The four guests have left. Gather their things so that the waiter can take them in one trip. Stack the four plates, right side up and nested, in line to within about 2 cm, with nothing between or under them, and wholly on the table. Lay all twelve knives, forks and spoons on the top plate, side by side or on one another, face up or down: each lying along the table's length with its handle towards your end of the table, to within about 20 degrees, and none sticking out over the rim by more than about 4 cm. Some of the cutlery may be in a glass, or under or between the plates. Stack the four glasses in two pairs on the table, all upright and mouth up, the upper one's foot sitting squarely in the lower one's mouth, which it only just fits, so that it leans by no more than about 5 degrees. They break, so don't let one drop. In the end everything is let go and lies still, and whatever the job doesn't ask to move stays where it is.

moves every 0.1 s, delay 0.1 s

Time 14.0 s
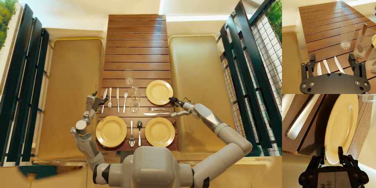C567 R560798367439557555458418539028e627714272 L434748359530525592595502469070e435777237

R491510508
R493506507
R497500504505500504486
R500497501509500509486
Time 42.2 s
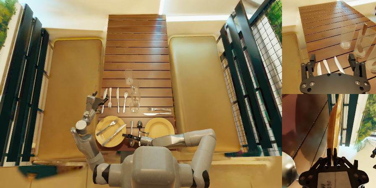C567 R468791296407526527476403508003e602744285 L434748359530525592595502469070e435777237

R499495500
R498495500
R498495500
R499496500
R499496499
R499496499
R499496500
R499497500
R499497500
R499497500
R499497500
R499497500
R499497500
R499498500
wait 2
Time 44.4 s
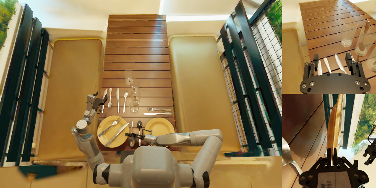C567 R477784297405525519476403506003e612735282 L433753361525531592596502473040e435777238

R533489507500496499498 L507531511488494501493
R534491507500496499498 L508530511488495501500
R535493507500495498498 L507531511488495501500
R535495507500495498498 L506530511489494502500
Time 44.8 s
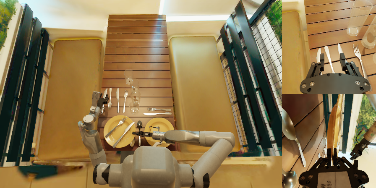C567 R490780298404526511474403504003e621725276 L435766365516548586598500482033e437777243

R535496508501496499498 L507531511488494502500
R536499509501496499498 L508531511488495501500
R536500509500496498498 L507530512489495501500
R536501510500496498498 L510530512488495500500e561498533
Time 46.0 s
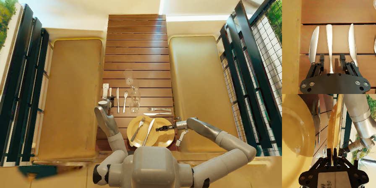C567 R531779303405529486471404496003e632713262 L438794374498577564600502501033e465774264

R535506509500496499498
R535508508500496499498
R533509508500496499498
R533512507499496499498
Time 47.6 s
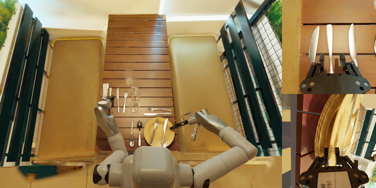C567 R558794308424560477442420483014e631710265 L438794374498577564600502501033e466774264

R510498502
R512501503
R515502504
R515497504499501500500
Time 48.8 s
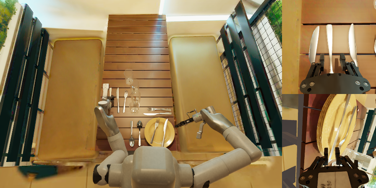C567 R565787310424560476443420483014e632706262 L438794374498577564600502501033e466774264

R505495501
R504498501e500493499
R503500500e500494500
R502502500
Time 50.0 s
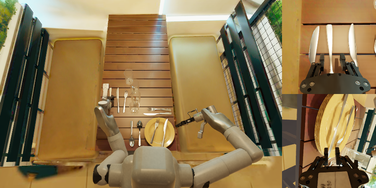C567 R566785310424560476442420483014e632704262 L438794374498577564600502501033e466774264

R502501500
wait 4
R490500498499504493518
R479500496498508487518
R471495493497507486512
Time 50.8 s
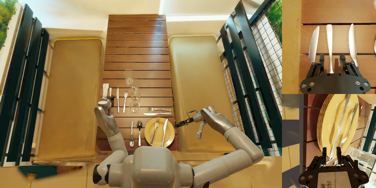C567 R563786310428567480434426489030e632703261 L438794374498577564600502501033e466774264

R471495492497507484500
R470496490496507483500
R468496489496507482500
R470496489496507482500
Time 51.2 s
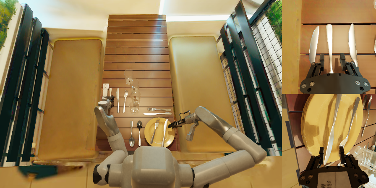C567 R552785308442580485419442502032e631697263 L438794374498577564600502501033e466774264

R472496490497506483500e488486521
R474497491497506484500e486493524
R470497490496506486500
R471498491496505485500
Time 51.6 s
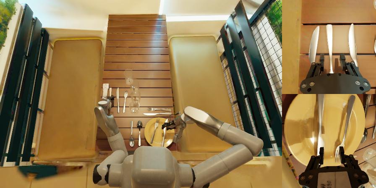C567 R541784305461591487408464516032e624689272 L438794374498577564600502501033e466774264

R473498492497505485500
R483499495499502491500e482498521
R486499495499501492500e485502518
R484500494497505491500
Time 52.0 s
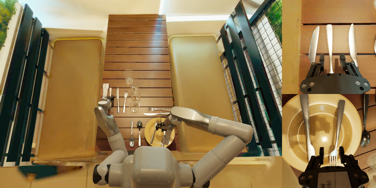C567 R534784303476596486405480524032e614684283 L438794374498577564600502501033e466774264

R483499495498503492500
R489500497499502494500
R492503497499502495500
R494505498499502495500
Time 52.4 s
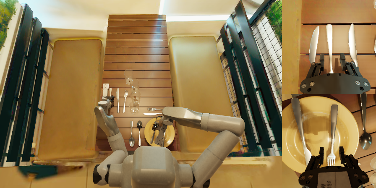C567 R529784302485598485405490529032e606683289 L438794374498577564600502501033e466774264

R494506497498502495500
R494506497498502495500
R495506497499502495500
R495506497499502495500
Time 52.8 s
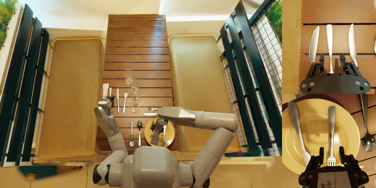C567 R527786302492598484405497533032e600683293 L438794374498577564600502501033e466774264

R496503498499501497500
R498501499
Re495496501
Re496496501
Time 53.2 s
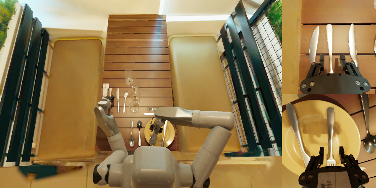C567 R526787301494598484406500534032e597682295 L438794374498577564600502501033e466774264

hold
hold
hold
R500510498
R500521498
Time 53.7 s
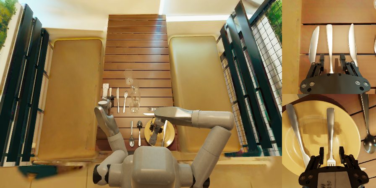C567 R526788302494599484406499533032e596683295 L438794374498577564600502501033e466774264

R501524496
R500522496
R500516497
R500512497
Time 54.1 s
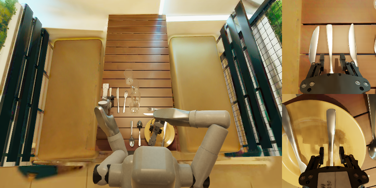C567 R526796301494598484406500533032e595686297 L438794374498577564600502501033e466774264

R500507499500500499486
R500504499499500499486
R500502499500500500483e504509501
R500502498500500500490e505509500
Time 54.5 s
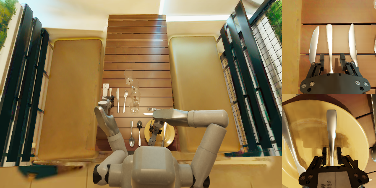C567 R526798301495599484406501533017e594688298 L438794374498577564600502501033e466774264

R499502497499501501484
R499502498499500500488
R499492499500500500492
R499482499500500500492
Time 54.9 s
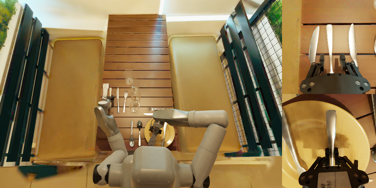C567 R526797300495598483406501534009e596688297 L438794374498577564600502501033e466774264

R499473500500500501492
R499469501
R499481501
R499493501
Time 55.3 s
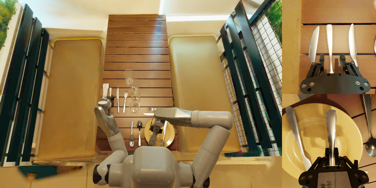C567 R526787301494598483406500534009e597684295 L438794374498577564600502501033e466774264

hold
hold
hold
hold
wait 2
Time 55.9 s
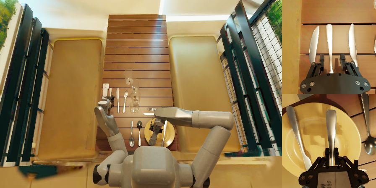C567 R526787300494598483406500534009e597684295 L438794374498577564600502501033e466774264

hold
R501501496500493500492
R502502493500487500492
R502507492501484499492
R502512493501483499492
R501517495499485500492
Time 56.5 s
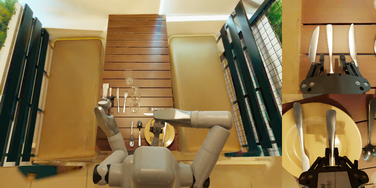C567 R527789298498599484401500512009e596684296 L438794374498577564600502501033e466774264

R501520497499488500492e487506508
R500520499500494499492e489507507
R501518499
R500511500500500500514
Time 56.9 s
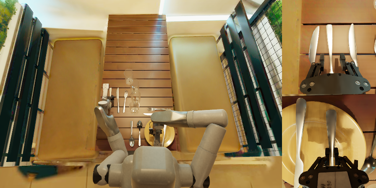C567 R527796297500599483400500501009e592686298 L438794374498577564600502501033e466774264

R500504500500500500509
R500501501500500500506
hold
R500492501
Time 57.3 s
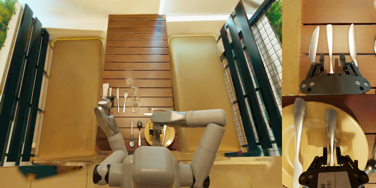C567 R527797297500599483400500501018e592686298 L438794374498577564600502501033e466774264

R500482502
R499471504
R499466504
R499479504
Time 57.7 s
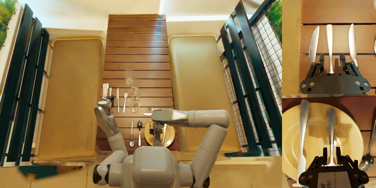C567 R527787297500598482400501501018e594683297 L438794374498577564600502501033e466774264

R499493503
R501500500
hold
Le506498502
hold
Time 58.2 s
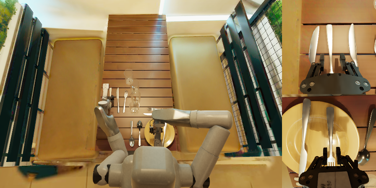C567 R527785298500599483400500501018e595681295 L438794374498577564600502501033e466773264

hold
hold
hold
L500503501496500500500
L499506501493500500500
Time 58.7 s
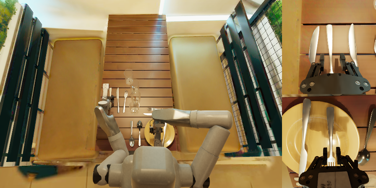C567 R527785298500599483400500501018e595681295 L438795373498578562600501501033e467772266

L499505503492500500500
L500505503492499498500
L501505504493498498500
L500505503496498499500
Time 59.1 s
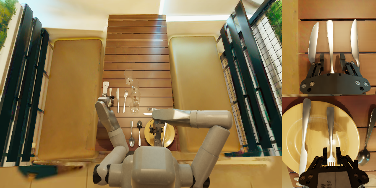C567 R527785298500599483400500501018e595681295 L437797374499585553600501501033e467770272

L501506503
L500507502498498500500
L500507501
L501506501
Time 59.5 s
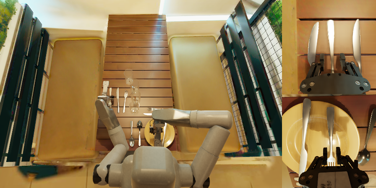C567 R527785298500599483400500501018e595681295 L437800375500586552600500501033e467769274

L500507501
L500509501498499500500
L500509500
L500505501
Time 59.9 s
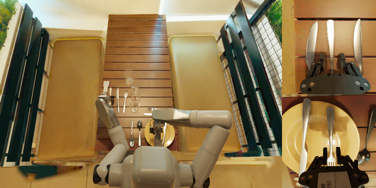C567 R527785298500599483400500501018e595681295 L438802376499586551600500502033e467769274

L499503500
L499503499
L499503499
L500504499
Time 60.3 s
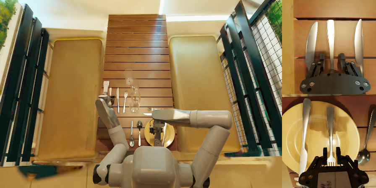C567 R527785298500599483400500501018e595681295 L437803376499586551600500502033e467769274

L500504499
L500504499
L499504499
L499505499
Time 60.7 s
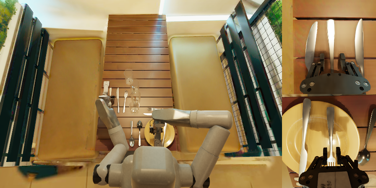C567 R527785298500599483400500501018e595681295 L438804376499586551600500502033e467769274

L500505499
L500505499
L500506498
L500500500500500500500
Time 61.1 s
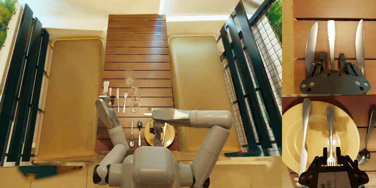C567 R527785298500599483400500501018e595681295 L437804377499586551600500502033e467769274

hold
hold
hold
L500501500500500500486
L500502500500500500486
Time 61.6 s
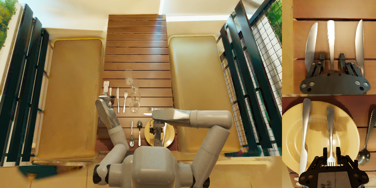C567 R527785298500599483400500501018e595681295 L438804377499586551600499502028e467769274

L499502500500500500482
L499503501500500500489
L499503501500500501484
L499502500500500501489e494502499
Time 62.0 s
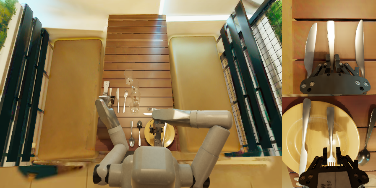C567 R527785298500599483400500501018e595681295 L437805377499586551600500502009e467769274

L500492500500500500492e498499503
L498482499499500501492
L501471502501500500492
L501467503
